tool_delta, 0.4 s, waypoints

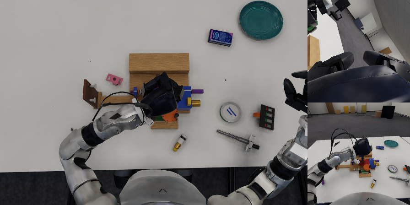R 303 468 162, -80 4 59, 29 -84 45, 15, tips -19 69 118, -18 99 118, -53 46 56. L 27 617 202, 3 50 87, 100 -3 -2, 31, tips 8 64 124, 13 110 122, 51 52 62. Camera 832, 0 98 22, 100 0 0

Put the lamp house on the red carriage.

R501500500501501500504t500502500i500500500 L532473502511490474506t500501500i500499500
